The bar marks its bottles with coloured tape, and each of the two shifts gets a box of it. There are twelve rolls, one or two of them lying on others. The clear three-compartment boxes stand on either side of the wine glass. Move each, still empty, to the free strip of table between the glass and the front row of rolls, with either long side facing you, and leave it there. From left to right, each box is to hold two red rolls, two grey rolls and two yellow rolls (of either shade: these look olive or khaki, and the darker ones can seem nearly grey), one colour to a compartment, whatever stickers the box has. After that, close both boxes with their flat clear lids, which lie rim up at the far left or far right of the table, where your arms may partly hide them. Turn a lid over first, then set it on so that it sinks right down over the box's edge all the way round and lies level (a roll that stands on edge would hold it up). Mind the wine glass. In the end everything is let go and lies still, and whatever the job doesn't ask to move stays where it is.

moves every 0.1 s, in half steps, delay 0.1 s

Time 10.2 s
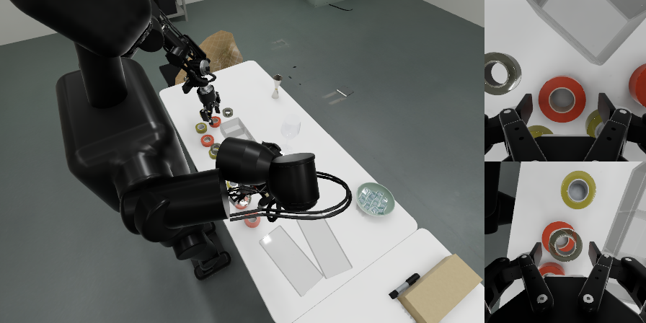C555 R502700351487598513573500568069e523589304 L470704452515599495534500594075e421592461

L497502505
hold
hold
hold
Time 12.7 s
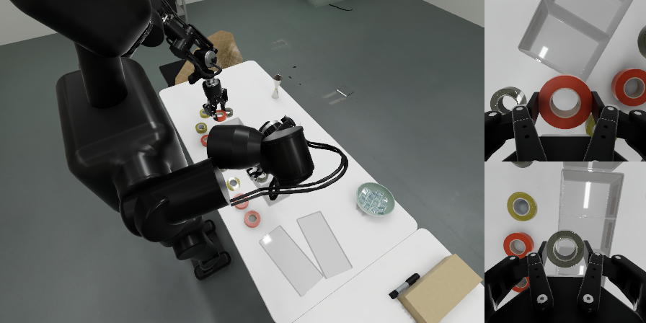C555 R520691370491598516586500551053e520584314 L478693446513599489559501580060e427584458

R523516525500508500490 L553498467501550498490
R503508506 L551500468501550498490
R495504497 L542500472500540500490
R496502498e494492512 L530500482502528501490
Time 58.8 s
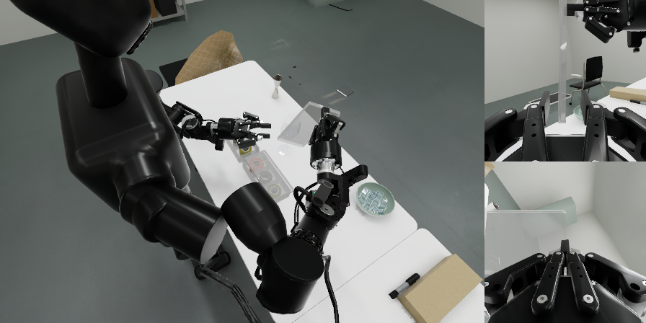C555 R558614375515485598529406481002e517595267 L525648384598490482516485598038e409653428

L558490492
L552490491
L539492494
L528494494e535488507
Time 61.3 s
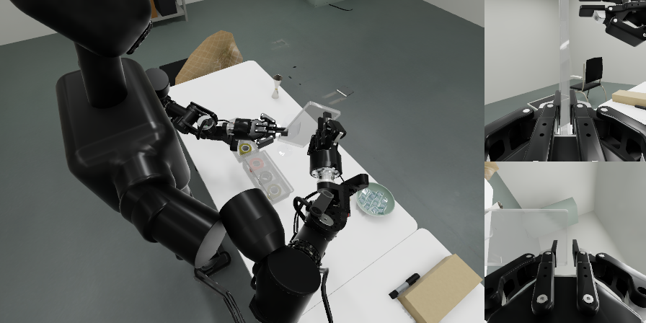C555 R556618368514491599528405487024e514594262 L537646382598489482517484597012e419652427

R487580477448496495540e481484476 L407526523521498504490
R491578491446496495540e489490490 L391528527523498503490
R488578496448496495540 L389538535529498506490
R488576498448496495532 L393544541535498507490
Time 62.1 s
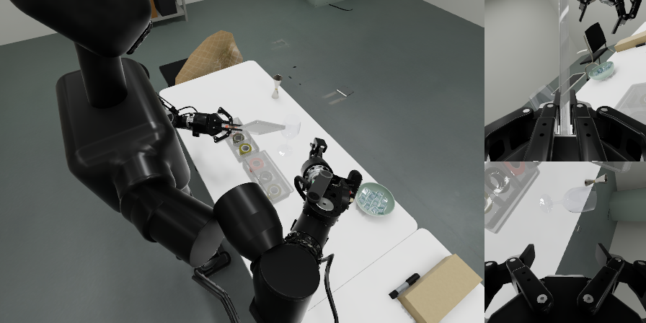C555 R552655361511564576523424561087e514588264 L499660398599503483515442580012e386641441

R485578503445492496500 L458558571553496507490
R487578502446494495500 L467560571553496507490e467480499
R485578503446492495500 L470560570553496507490e469488490
R485582503445492496500 L470560575552492509490
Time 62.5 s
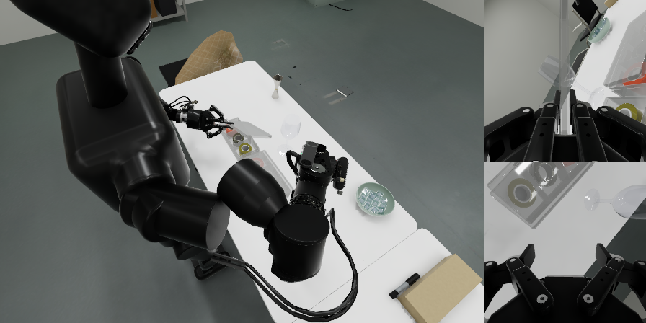C555 R549672360511589545519454587087e520586280 L491671412599513488517416552012e379634444

R485582503445492496500 L471558573552494509490
R485580503445492496500e486472682 L474556572551496506490
R495558504456492493500 L478546556540496505490e487504486
R500538509468492492500 L483536541531496505490e485510481
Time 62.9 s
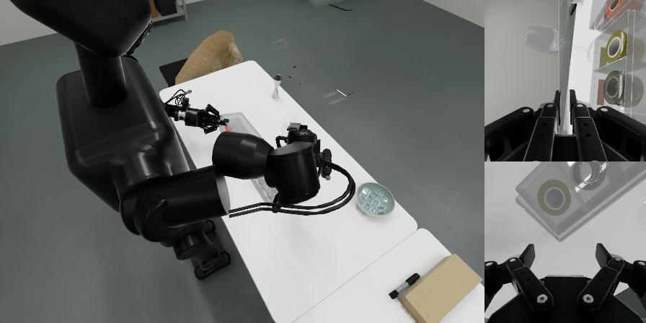C555 R546690358510599509516490598087e522585307 L486682427598519498519404519012e377632444

R498522504482496495500 L491520522514496503490
R503504504495496497500 L495508509
R504498502
hold
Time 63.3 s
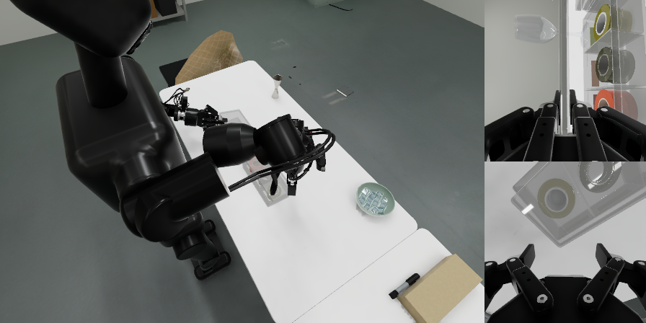C555 R546694359512599498513500599087e518585321 L485685431598521502521403509012e375633442

hold
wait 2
L497518501498502499490
L496534503
L498534504
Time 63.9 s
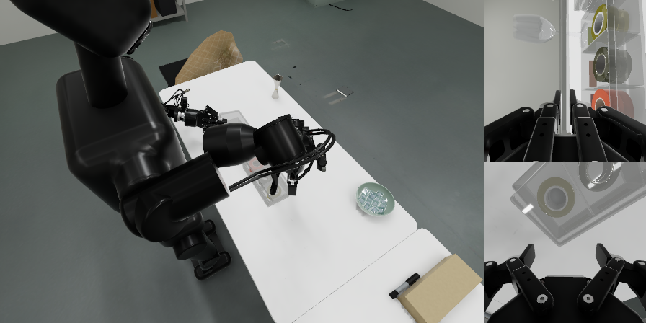C555 R546694359512599499514500599087e518585321 L484688431598521501520403510012e375634441

L500524500e499522477
L501512498500502500514e492518476
L499506502500500500506
L456500493
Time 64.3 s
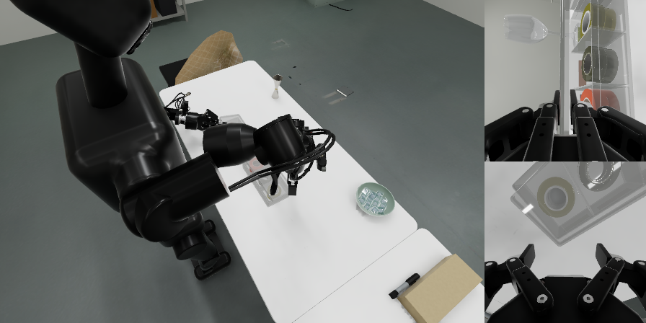C555 R546694359512599498513500599087e518585321 L484692431598521500521403510016e374636438

L414500480
L435510500507506522500e452452502
L476512524514512541500e477440531
L512494542519512541540
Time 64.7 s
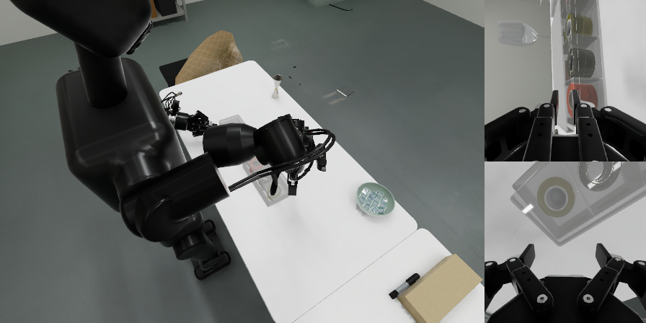C555 R546694359512599498513500599087e518585321 L473693430595531498531405506018e369630439

L523494542520514540540
L531490541519514537540
L531492541519514537538
L530492538517514536526
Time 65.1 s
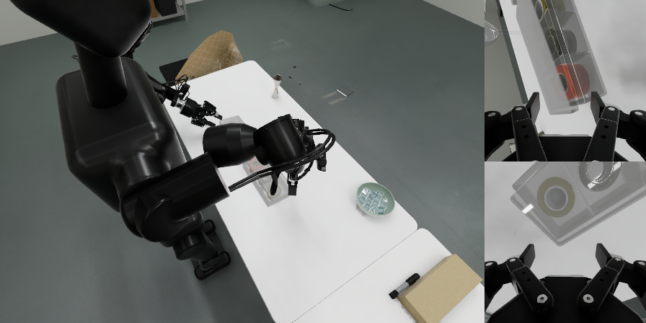C555 R546694359512599498513500599087e518585321 L476694439580559495559420491067e373620449

L532490539518514534512
L534490538518514534500
L535492536516512533500
L533492528514512530500
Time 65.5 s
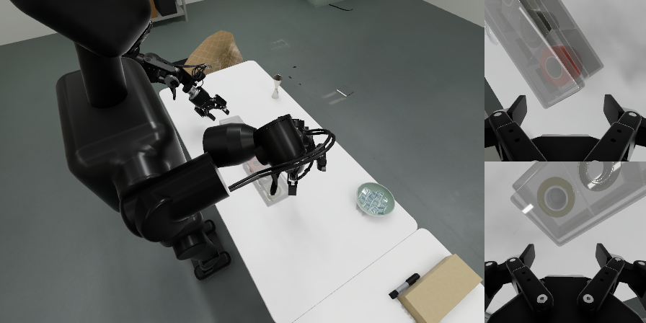C555 R546694359512599498513500599087e518585321 L480694446560580497577441476086e384618455

L531492523514510525500e584468533
L530494516513508523500e593432537
L526494520513508523500
L528492519514508521500
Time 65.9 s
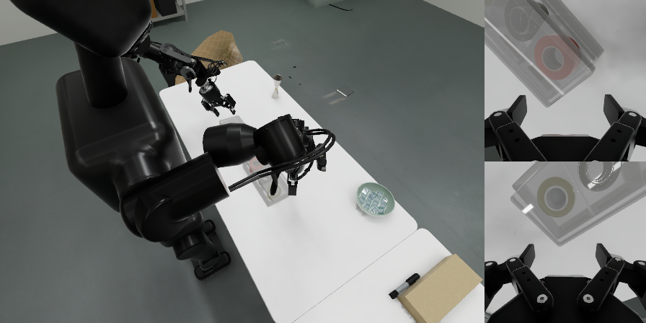C555 R546694359512599498513500599087e518585321 L484694449543590499585460467086e401612461

L528492519514508521500
L529492513514510521500
L533492510514510521500
L538492504515510524500
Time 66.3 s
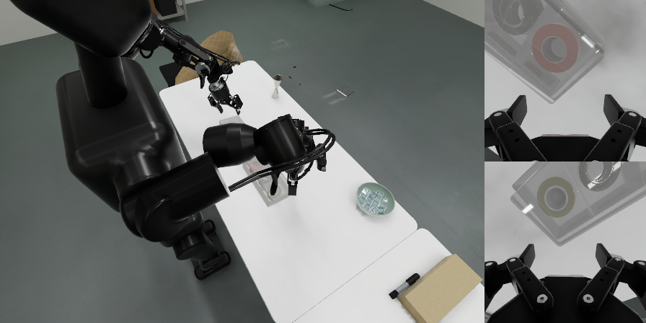C555 R546694359512599498514500599087e518585321 L489694451527596504588477460086e421598460

L540492505516510526500
L542492502515512524500
L541492499516510522500
L526494502510506512500e565476439
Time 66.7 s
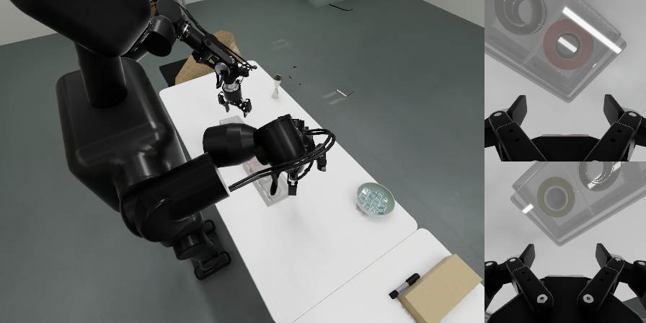C555 R546694359512599498514500599087e518585321 L495694449509599510588496453086e443589450

L513492509506504501500
L502496510
hold
hold
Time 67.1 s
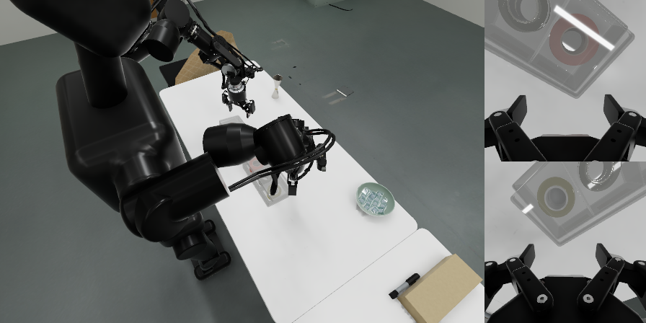C555 R546694359512599498514500599087e518586321 L498693450507599513587500451086e450586444

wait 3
R497522501 L500522500
R497546501 L498546499
R495554497 L494554499
R496550498e491528527 L496548500e526526475
R489528494e489506526 L488528496e522502475
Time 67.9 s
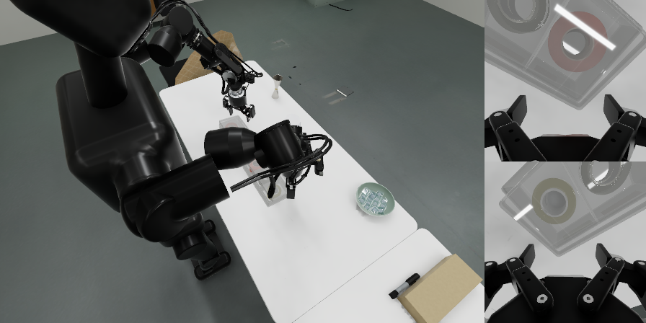C555 R546701359512599499514500599087e518590323 L498701449507599513587500451086e452590443

R482508491 L478508495
R480498492 L480498492
R480498492 L478500491
R485498503 L491500486e512486481
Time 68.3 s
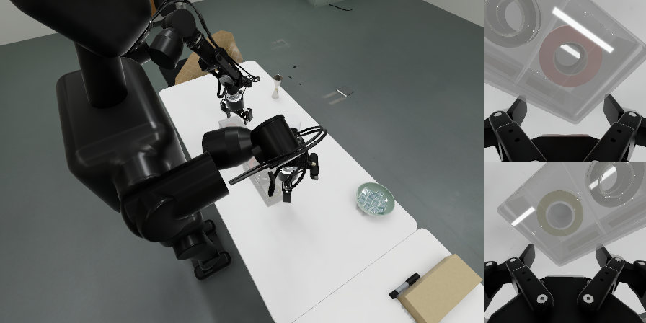C555 R543704357512599498514500599087e517590325 L495703448507599513587500451086e454589440

R489500517 L503500481e521490473
R490500524e486500527 L511498479
R490500524e484500526 L511500479
R494498515 L506500488
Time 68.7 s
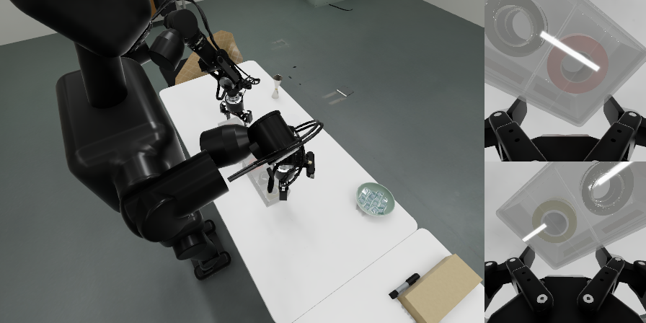C555 R540704360512599498514500599087e516589327 L495703445507599513587501451086e456588437

R498498508 L504500493
R509494500 L505496507
R518492496 L507492517
R516454495 L502454514e497462492
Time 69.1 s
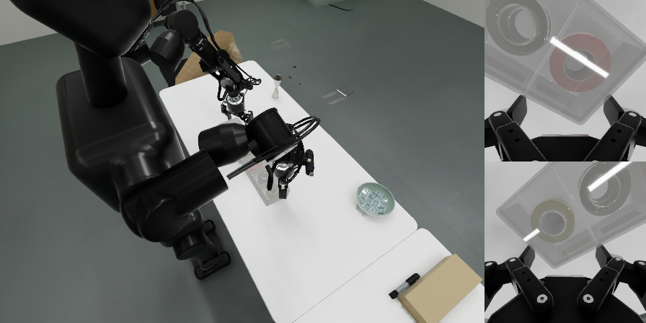C555 R540703361512599498513500599087e515588328 L497702444507599513587500451086e456586436

R509416496 L497418510e490428488
R516402470 L482404534
R528408438 L458412559
R530434430e487430460 L453438564
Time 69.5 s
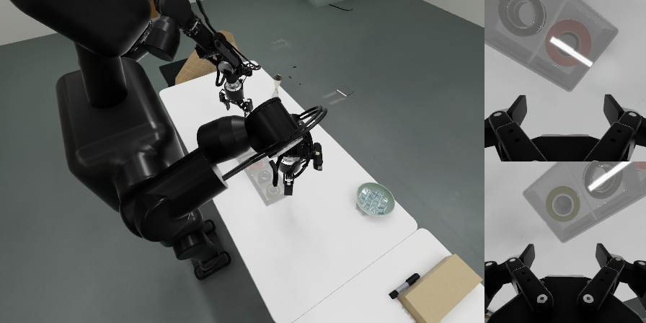C555 R543689355512599498513501599087e514577323 L494688450507599513587500451086e452575436

R523454442e483448477 L463460549e472462506
R511476470 L479482523e491480495
R505490494 L493492510
hold
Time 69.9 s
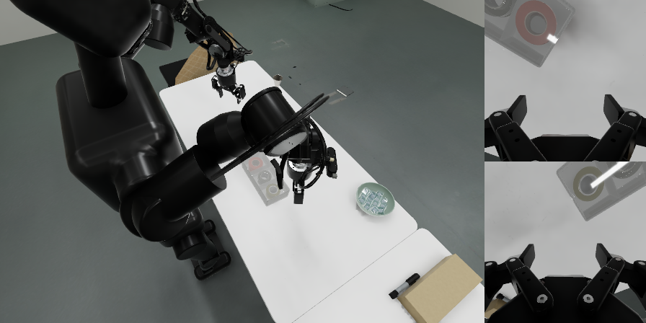C555 R547681346512599498514500599087e513568318 L488680458507599513587500451086e447568438

hold
hold
hold
hold
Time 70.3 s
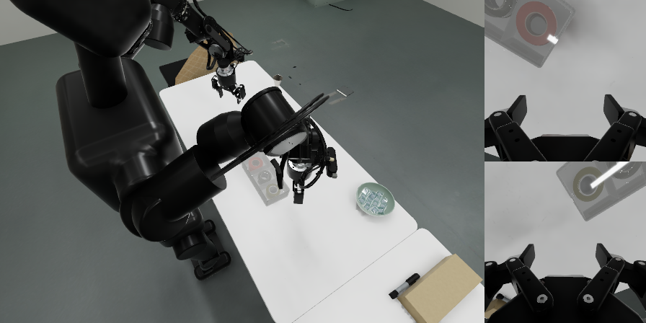C555 R547681346512599498514500599087e513568318 L487680458507599513587500451086e446568438

hold
hold
hold
hold
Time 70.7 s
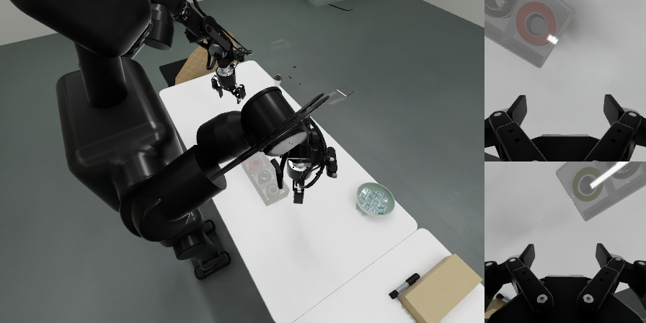C555 R547681346512599498514500599087e513568318 L487680458507599513587500451086e446568438

hold
hold
hold
hold
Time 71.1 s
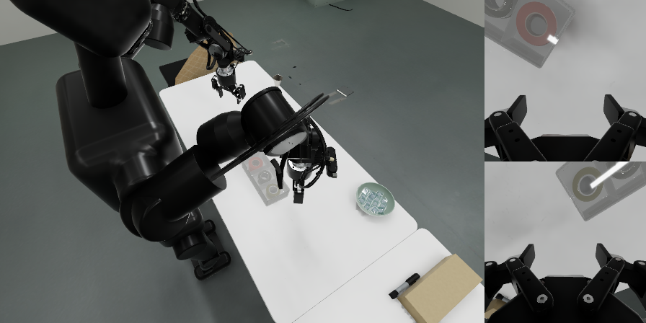C555 R547681346512599498514500599087e513568318 L487680458507599513587500451086e446568438

done
